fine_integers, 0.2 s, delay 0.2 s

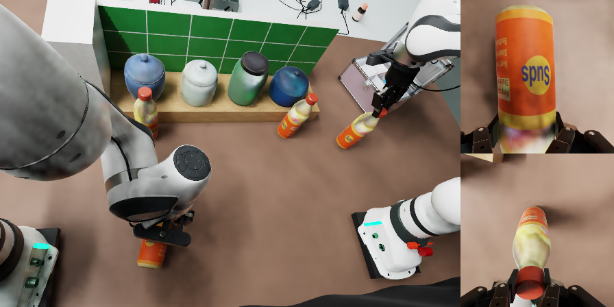R 342 -505 215, -32 -12 -94, 35 -94 0, 36. L 62 191 45, -4 14 -99, 25 96 12, 65. Camera -121 199 815, 44 -25 -86, -10 -97 23
34234,-50539,21475,29846,5343,-5261,3566,6247,19135,4518,-3902,-30511,-2042,6502

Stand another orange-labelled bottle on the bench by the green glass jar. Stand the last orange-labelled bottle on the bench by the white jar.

34225,-50495,23319,29861,5349,-5337,30,6321,19249,6836,-3900,-30509,-2055,2464
